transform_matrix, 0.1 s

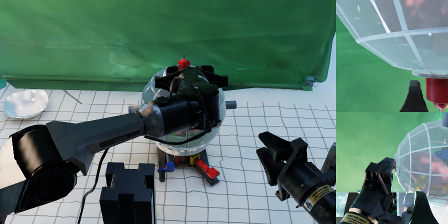R 284 -193 211, 87 50 0, 0 0 -100, 35. L 442 -35 265, 93 13 -34, -13 99 2, 41. Camera -228 -36 718, 76 5 -64, 6 -100 0
right matrix: 0.501 0.003 0.865 0.284 -0.865 0.005 0.501 -0.193 -0.003 -1.000 0.005 0.211; gripper: 0.035
left matrix: -0.336 -0.129 0.933 0.442 -0.023 0.991 0.129 -0.035 -0.942 0.021 -0.336 0.265; gripper: 0.041

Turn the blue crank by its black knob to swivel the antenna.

right matrix: 0.501 0.002 0.865 0.284 -0.865 0.005 0.501 -0.193 -0.003 -1.000 0.005 0.211
left matrix: -0.348 -0.103 0.932 0.414 -0.045 0.995 0.094 -0.037 -0.937 -0.009 -0.350 0.279; gripper: 0.042
